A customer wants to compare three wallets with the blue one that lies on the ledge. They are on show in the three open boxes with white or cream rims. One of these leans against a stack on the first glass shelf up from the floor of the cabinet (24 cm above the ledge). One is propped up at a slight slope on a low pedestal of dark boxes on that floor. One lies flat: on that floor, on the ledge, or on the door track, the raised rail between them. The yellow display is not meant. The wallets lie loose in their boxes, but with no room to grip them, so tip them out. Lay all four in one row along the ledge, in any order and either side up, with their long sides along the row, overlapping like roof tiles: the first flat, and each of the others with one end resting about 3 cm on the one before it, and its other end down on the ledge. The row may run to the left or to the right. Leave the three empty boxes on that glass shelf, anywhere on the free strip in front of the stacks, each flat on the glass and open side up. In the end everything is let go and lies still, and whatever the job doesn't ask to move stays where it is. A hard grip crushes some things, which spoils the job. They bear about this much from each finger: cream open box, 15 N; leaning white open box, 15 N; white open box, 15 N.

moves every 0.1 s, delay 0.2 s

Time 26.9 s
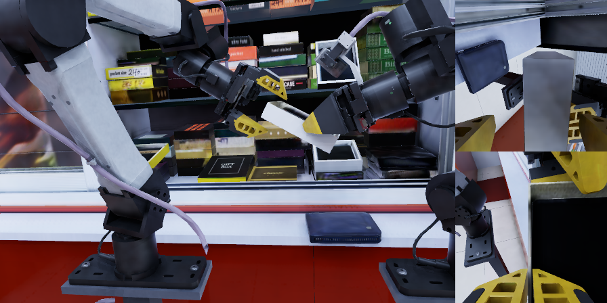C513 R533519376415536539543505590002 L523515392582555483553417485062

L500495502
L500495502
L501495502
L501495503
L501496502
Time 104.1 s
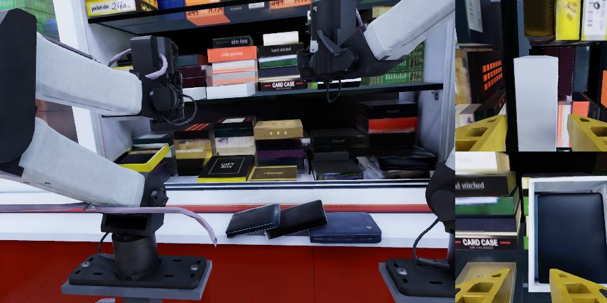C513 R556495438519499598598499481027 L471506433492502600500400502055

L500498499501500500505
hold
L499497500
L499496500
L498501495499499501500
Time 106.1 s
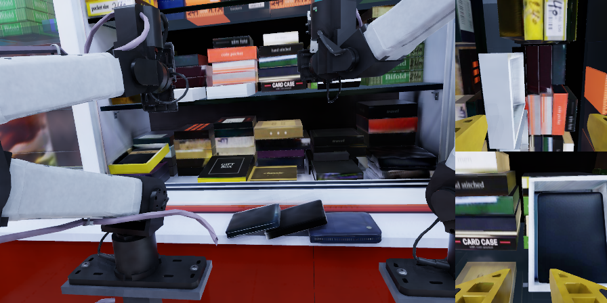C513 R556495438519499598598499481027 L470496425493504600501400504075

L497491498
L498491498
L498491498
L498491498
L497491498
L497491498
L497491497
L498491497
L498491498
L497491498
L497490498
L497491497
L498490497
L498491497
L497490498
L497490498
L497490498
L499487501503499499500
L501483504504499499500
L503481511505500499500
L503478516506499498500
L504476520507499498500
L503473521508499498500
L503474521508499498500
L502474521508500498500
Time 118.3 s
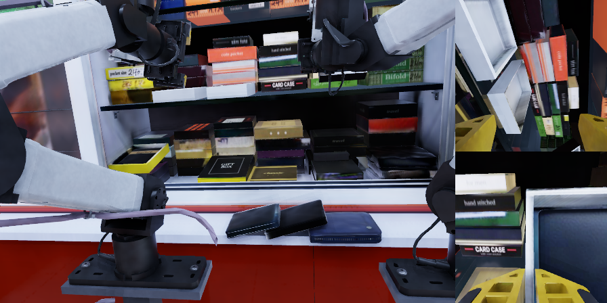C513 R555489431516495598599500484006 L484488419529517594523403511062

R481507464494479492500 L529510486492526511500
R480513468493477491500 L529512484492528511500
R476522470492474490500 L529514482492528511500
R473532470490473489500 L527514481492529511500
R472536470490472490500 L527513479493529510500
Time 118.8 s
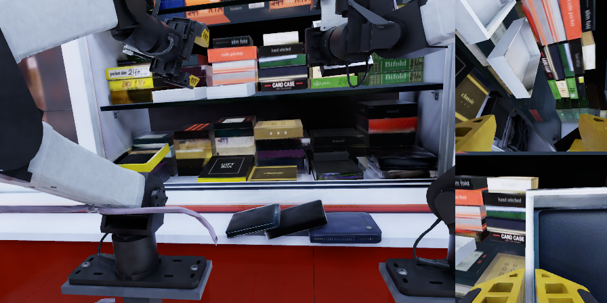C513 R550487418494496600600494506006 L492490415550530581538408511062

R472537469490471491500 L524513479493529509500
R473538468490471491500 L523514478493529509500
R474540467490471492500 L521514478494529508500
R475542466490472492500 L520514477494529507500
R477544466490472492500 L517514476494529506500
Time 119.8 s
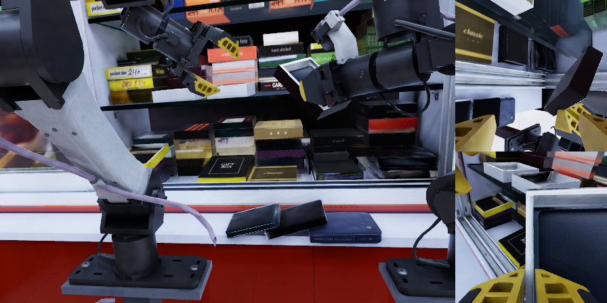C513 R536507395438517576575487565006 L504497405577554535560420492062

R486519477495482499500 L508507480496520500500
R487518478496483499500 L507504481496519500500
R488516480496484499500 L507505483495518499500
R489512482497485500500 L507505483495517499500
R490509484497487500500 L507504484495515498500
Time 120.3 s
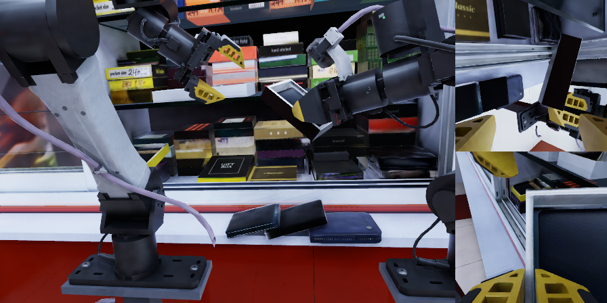C513 R531515387422524558557491581006 L506501401579560513562423482062

R492509486497489500500 L506502484496513498500
R492509487497490499500 L506501485496512497500
R492509488497491499500 L507501488495512497500
R492508489497491499500 L508502490494513497500
R494506491498492500500 L507501492494511497500
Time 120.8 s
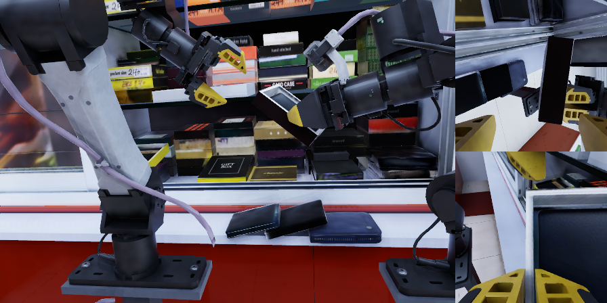C513 R528516383416525548548493588006 L506502399578562503561425475062

R496505494499494500500 L506500491495508496500
R497503495499496500500 L505497490496505496500
R498503497 L505496490496503496500
R499503498 L505496491496502496500
R499503498 L505496492496502496500
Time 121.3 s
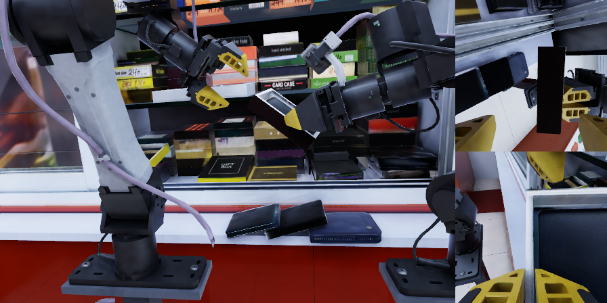C513 R526517381413526542542494591006 L507504399577563495559425471062

R499503498 L504497492496502496500
R499503498 L504497492496502496500
R499503498 L504497492495502496500
R499503498 L504496492495502496500
R499503499 L504497493495501496500
R499503499 L505497493495501496500
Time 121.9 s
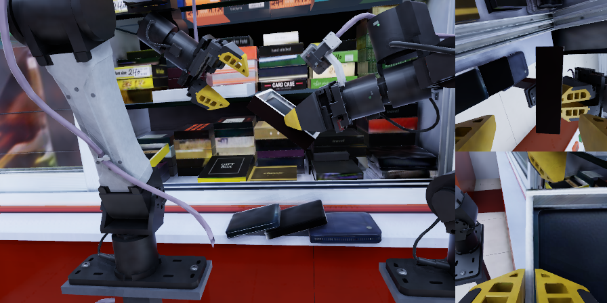C513 R526517380413526541541495591006 L507504399577563494559425470062

R500503500 L505497493495501496500
R500503500 L505497493495501496500
R500503500 L504497493495501496500
R500503499 L504497494495501496500
R500503500 L504497493495501496500
R500503500 L504497493495501496500
R500503500 L504497493495501496500
R500503500 L504497494495501496500
R500503500 L504497494495501496500
R500503500 L504498494496501496500
R500503500 L504498495496501497500
R500503500 L503498495496501497500
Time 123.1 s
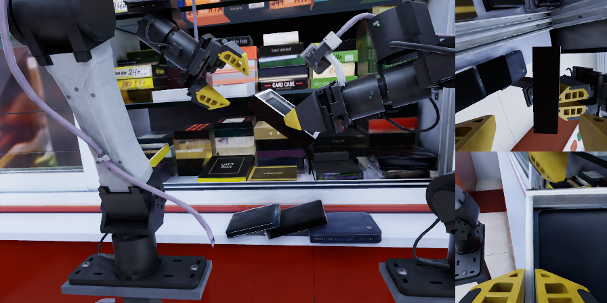C513 R526517380412526541541495591006 L507503398578562494558424470062

R500503500 L503499495496501497500
R500503500 L503499495496501497500
R500501500 L506499499498500496500
R501499500 L509500503500499496500
L515503503500499496500
L519507502499498495500
R500498500 L520511498498498496500
R500497500 L518511498497498497500
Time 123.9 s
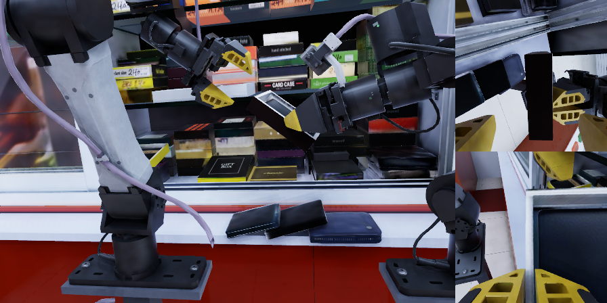C513 R526517380412527540540495591006 L510503399579561494557424468062

R500497501 L515509499497498497500
R500497501 L512509500497498498500
R500497501 L509510499497498499500
R500496500 L508510498
R500496500 L506509498
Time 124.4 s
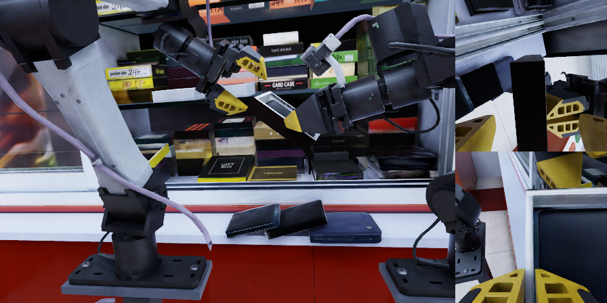C513 R526517380413527540540496591006 L516506397581558493554422469062

R500496500 L505509497498499501500
R500496500 L505510496497500501500
R500496501 L503510497497500501500
R500496501 L502509498497499501500
R500496500 L501508499
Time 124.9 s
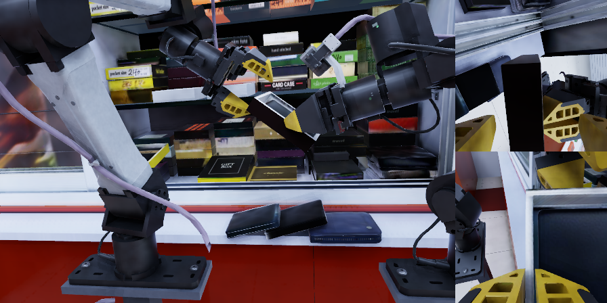C513 R526517380413527540540496591006 L518507396581558492553421469062

R500496500 L500507499
R500496501 L500508499
R500496501 L500507499
R500496500 L500507499
R500496500 L500507499
R500496500 L500507499
R500496501 L500507499
R500496501 L500506499
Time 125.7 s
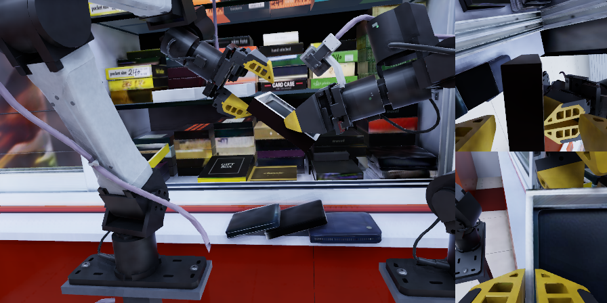C513 R526517380413527540540496591006 L518508396581558492554421470062

R500496500 L500503499
R500496500
R500496501
R500496501
R500496501
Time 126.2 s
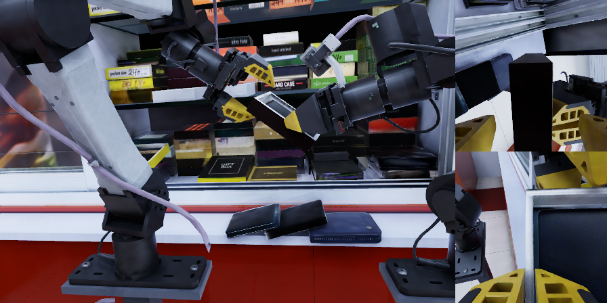C513 R526517380413527540540496591006 L519509396581559492554421472062

R500496501
R500496500
R500496501
R500496501
R500496501
R500496501
R500496500
R500496500
R500496501
R500496501
R500496500 L500500500500500500464
R500496500 L500501500500500500464
R500496500 L500501500500500500481
R500497500
R500497501
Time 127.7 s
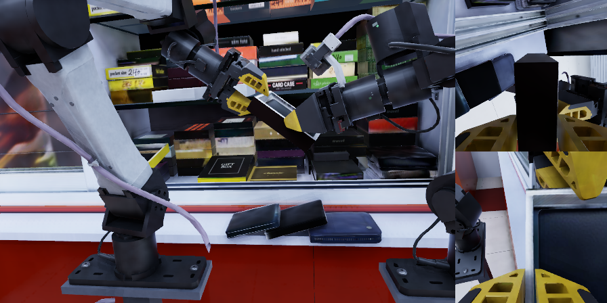C513 R526517380413527540540496591006 L518510396580559492555421472027

R500497501
R500497500
R500497500
R500497501
R500497501
R500497501
R500497501
R500497501
R500497500
R500497501
R500497501
R500497501
R500497500
R500498500
R500498500
R500498500
R500498500
R500498500
R500498500
R500498500
R500498500
R500498500
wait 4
L499500500500500500521
L499500500500500500521
L499500500500500501512
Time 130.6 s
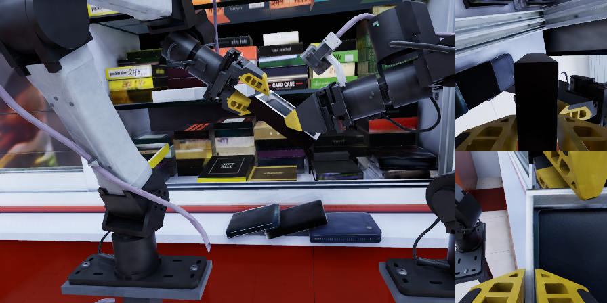C513 R526517380412527540541495591006 L519509396581558492554421472036

R500503500
R500504500 L499501501
R500504500
R500504500 L499501501
R500504500 L499501501
R500504500 L499501501
R500504500 L498501501
R500504500 L499501501
R500504500
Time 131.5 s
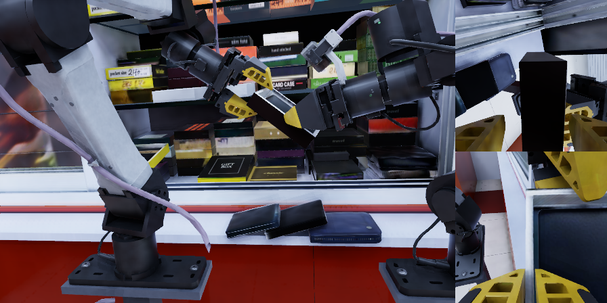C513 R526516380412525541541494591006 L519509396581558491554420472047

R500503500 L499501502
R500503500 L499501502
R500503499 L499501502
R500502499 L499501502
R500502499 L499501502
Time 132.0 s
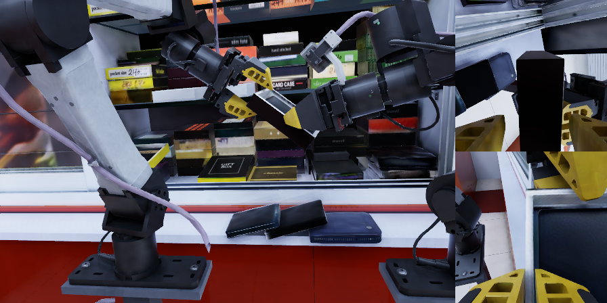C513 R526516380412526541541495591006 L519509395581558491554420472047

R500502499 L499501502
R501502499 L499501502
R500502499 L499501502
R500502499
R501502499
R501502500
R500502499
R500502499
R500502499
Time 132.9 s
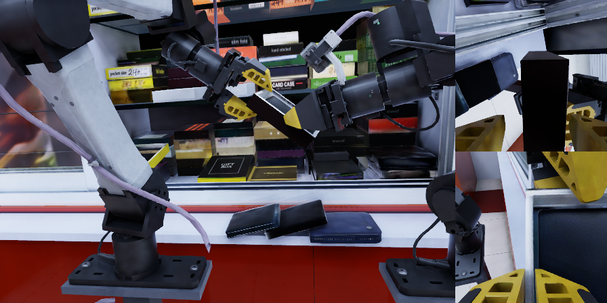C513 R526516380412526541541495591006 L518510396580559491555421472047

R500502499
R500502499
R500502499
R501502500
R501502500
R500502499
R500502499 L500499500500500500478
R500502499 L500499500500500500478
R500502499 L500500500500500500488
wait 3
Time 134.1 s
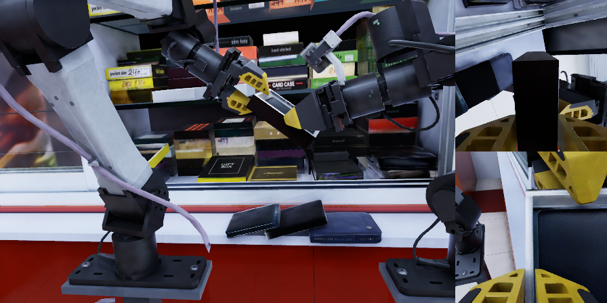C513 R526516380412526541541495591006 L519509396581559491554421471027

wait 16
R501501500500500500523
R500501500500500500523
R500501500500500500513
R499502500 L501498498
R500502500 L502497498
R499502500 L502497498
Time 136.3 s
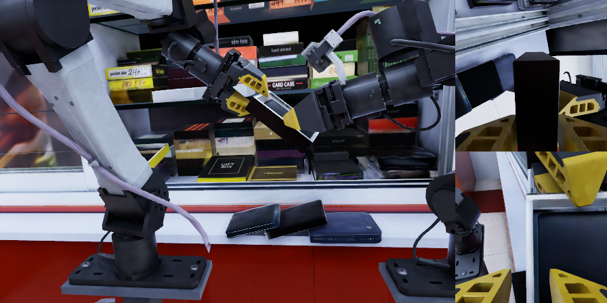C513 R527516380413526541541494591028 L518510396579560492556422471027

R503504494497497499500 L502497498
R506506488495495498500 L501497499
R514498486495496498500 L501498498
R519488487497499499500 L501498498
R524476495498506500500 L496502496500500501500
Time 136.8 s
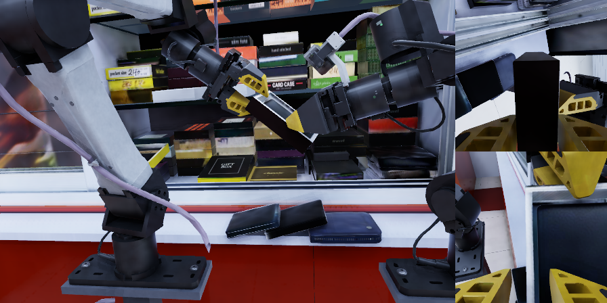C513 R529518379413529541542497591028 L518510396579560492556422471027

R525474501497512500500 L492505496500500503500
R524478505495515499500 L479512494501499508500
R522483508494517499500 L468518493501498512500
R518490509494515499500 L467518492502497512500
R518494511494516499500 L463519490502498514500
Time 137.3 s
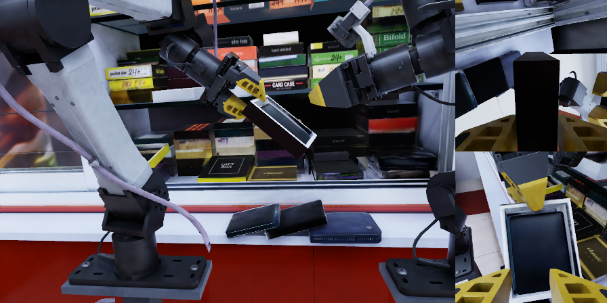C513 R538507381421528554555496583028 L515512396577564493560425472027

R520494513494517499500 L461520489503498515500
R521493515494518500500 L457521490503497516500
R523492516494519500500 L455521489502497517500
R523494517493519500500 L455520489502498517500
R523495516493519499500 L456519489502498517500
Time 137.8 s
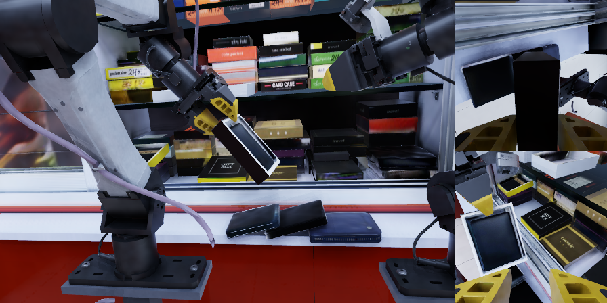C513 R546503384434531568571498570028 L501520395565576500574437474027

R524495516494519499500 L455518490502498517500
R525495516494520499500 L454516491502498517500
R525495515495519500500 L458513492502498516500
R527494516495521500500 L458511496503497516500
R531494517494523499500 L458508500503495516500
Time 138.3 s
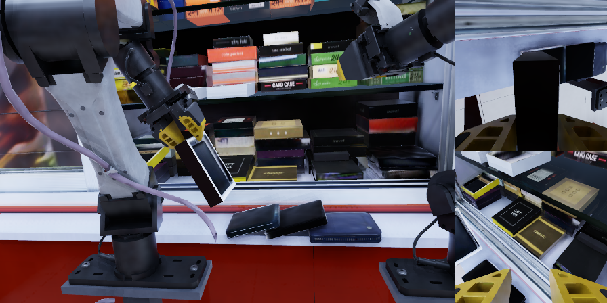C513 R555500389453537580586500550028 L482527395546588510588457479027

R525495514495519500500 L466505501503495513500
R529494515495521500500 L477508502502496512500
R532495515495523499500 L486511504503496512500
R537493516495526499500 L494516504503496511500
R536493516495526499500 L500516504503496510500
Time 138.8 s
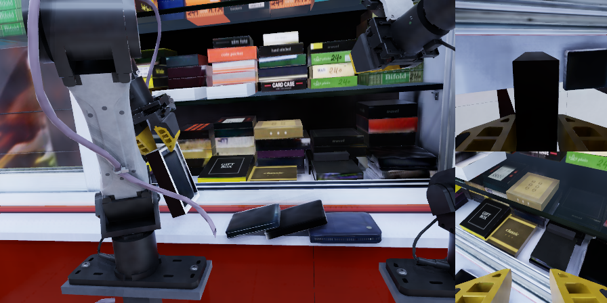C513 R565498394475542587596501528028 L470531396531594515595472484027

R530495512496521500500 L502512504502496508500
R526495510497518500500 L502509503502496506500
R523495508498516500500 L501507502502496504500
R520495508498514500500 L502506500501497503500
R517495508498512500500 L502504500501497502500
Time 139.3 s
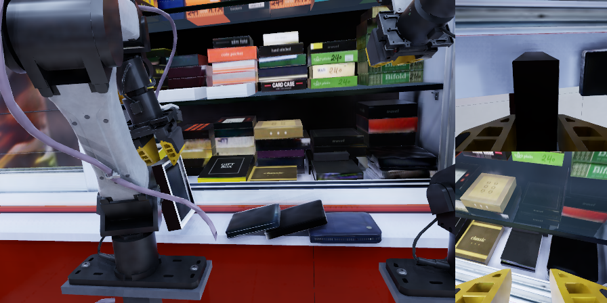C513 R574496398496547588600500505028 L472536396523596516596480482027

R514496507499510500500 L502503500501498502500
R512496506499509501500 L500501500501497502500
R511496506499508501500 L499500500501497501500
R511494507499508501500 L499499501501497501500
R510495508499508501500
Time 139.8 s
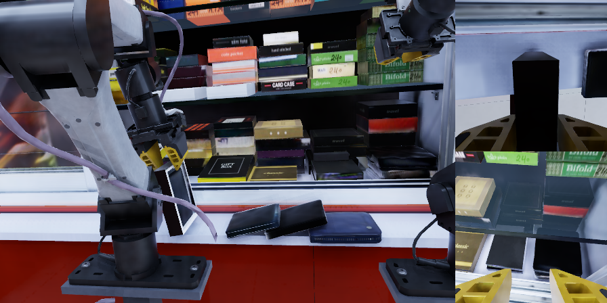C513 R579495400507549587600499493028 L473538396521597516597482482027

R508496506500506501500
R505497504500504501500
R504497503501503501500
R502497503
R502497503
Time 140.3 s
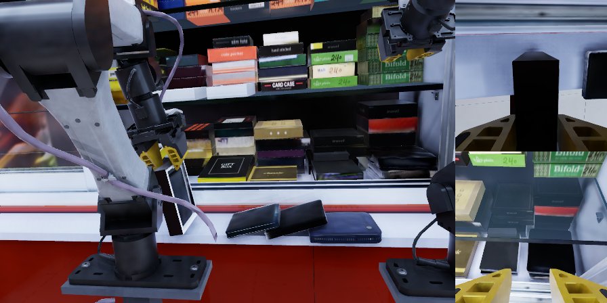C513 R582495401512550586599499487028 L473538396520597516597482483027

R502497503
R501497503
R501497503
R501497503
R501497503
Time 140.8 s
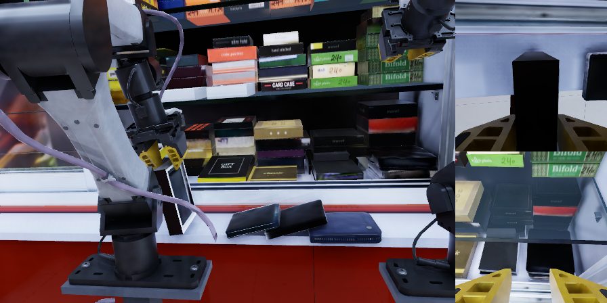C513 R582495401513550585599499486028 L473538396520597517597483484027

R501497503
R501497503
R501497503
R501497503
R501497503
R501497503
R501497502
R500497502
R500497501
R500497501
R500498501
R500498501
R500498501
R499498501
R499498501
R499498501 L499501500500497504500
R499498501 L497502501501495508500
R499498501 L502502500502494513500
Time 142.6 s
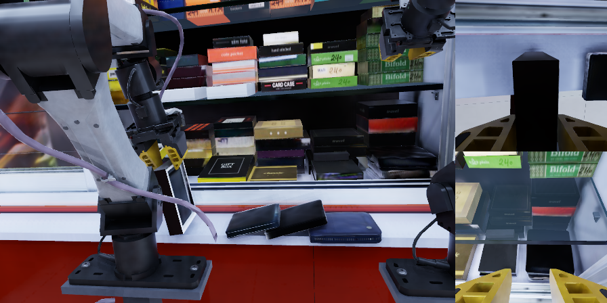C513 R583494401514550585599500484028 L473538396519597517597484484027

R499498501 L504502500503492517500
R499498501 L509501500504492519500
L508500500505489521500
L509499501506488523500
L510498503507488525500
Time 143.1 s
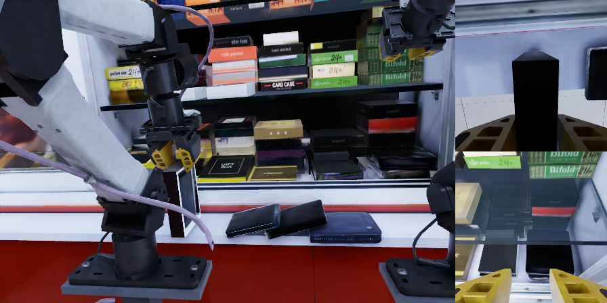C513 R583494401514550585599500484028 L480539394504598520597501477027

L511495504509489526500
L513496504510490526500
L512498503509492523500
L511501503508494520500
L503499504507495514500
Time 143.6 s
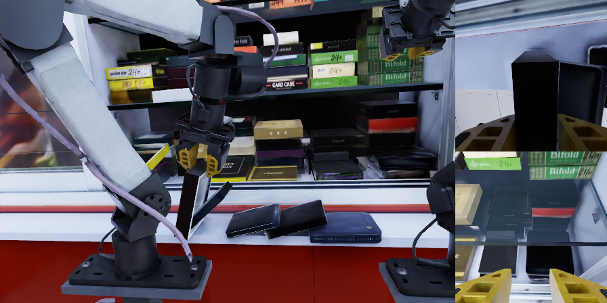C513 R583494402514550586599500484028 L488540393476594523593529477027

L499499506506496509500
L488496507503497505500
L480493507501499503500
L472486505498501499500
L465479502495503494500
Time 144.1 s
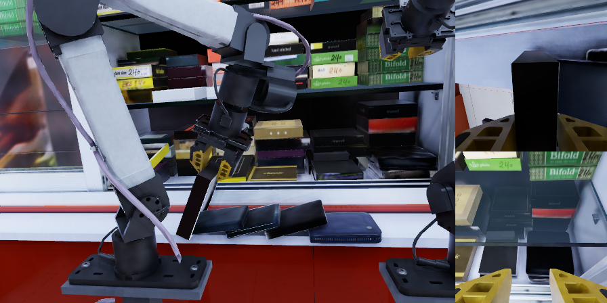C513 R583494402514550586599500484028 L491541393465590525590540481027

L463471500494504489500
L463468497492505486500
L467468497495504488500
L473469499498503489500
L485480498498504495500
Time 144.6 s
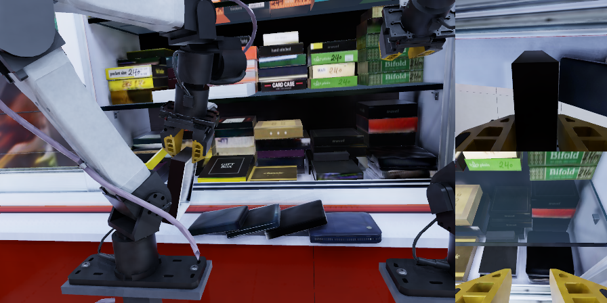C513 R583494402514550586599500484028 L478530396483595525597521486027

L493490496496505499500
L499496495496506501500
L499497496497504501500
L498497498497502501500
L498497498
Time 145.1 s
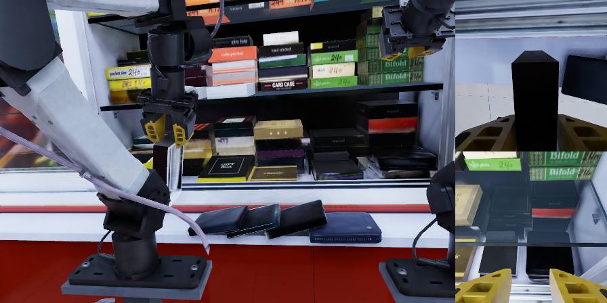C513 R583494402514550586599500484028 L474526396489596524597516484027

L498496498
L498496498
L497496498
L497496499
L498496499
L497496499
L497496499
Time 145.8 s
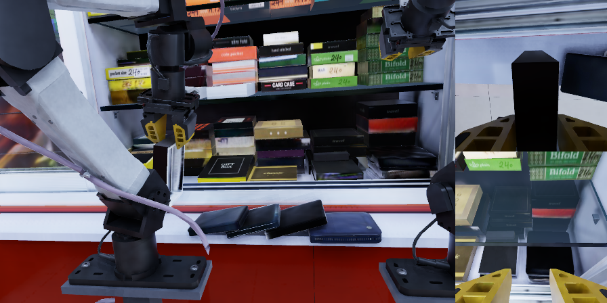C513 R583494402514550586599500484028 L475526395489597524597515482027

L497496499
L497496499
L497496499
L498496499
L499498499
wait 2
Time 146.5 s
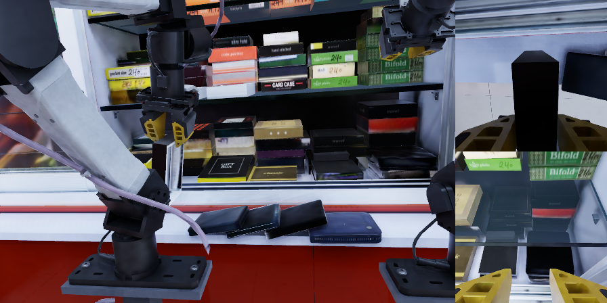C513 R583494402514550586599500484028 L474525395489597523597516482027

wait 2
L503496498502497498500
L506492497504494496500
L514483495509490490500
L521477494513488486500
L524471494515487482500
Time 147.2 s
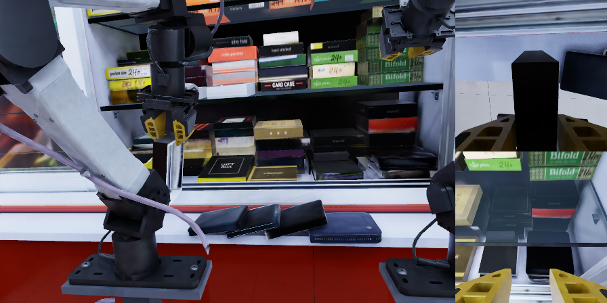C513 R583494402514550586599500484028 L476524395490596524598514484027

L525470496515485481500
L523470498515484480500
L522471500515484479500
L521470503515483478500
L522468506516482476500
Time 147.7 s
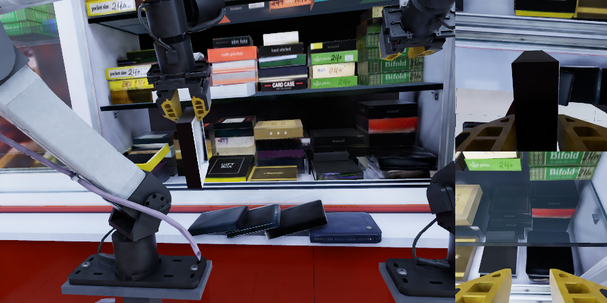C513 R583494402514550586599500484028 L487513391510591540599493492027

L524466509516482474500
L524466511516482473500
L524464512516482472500
L524462512516483471500
L525461513515483470500
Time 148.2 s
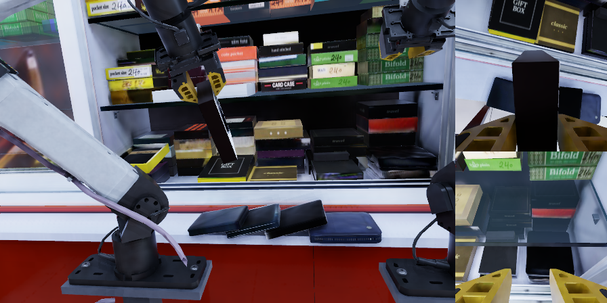C513 R583494402514550586599500484028 L496503390527579555595467500027

L524461514515483469500
L525462514514483469500
L526462514514484468500
L527465514513483469500
L529469515512483469500
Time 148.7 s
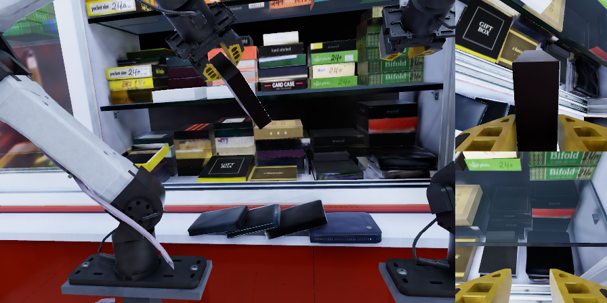C513 R583494402514550586599500484028 L505492391541559569580440505027

L530476517512482471500
L530479518511482472500
L529481519511482471500
L529481519511482471500
L526484521511482471500
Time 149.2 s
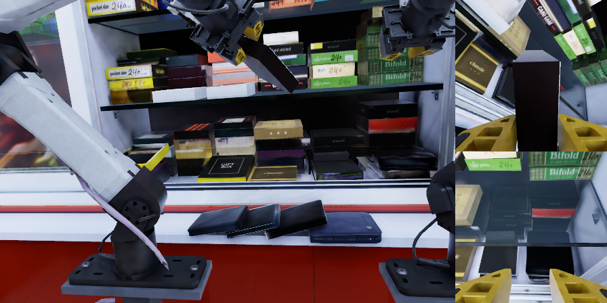C513 R583494402514550586599500484028 L514486396542540581560420508027

L525485524510481471500
L521489526509481471500
L518491527509481472500
L514495527509483473500
L511496527509483474500
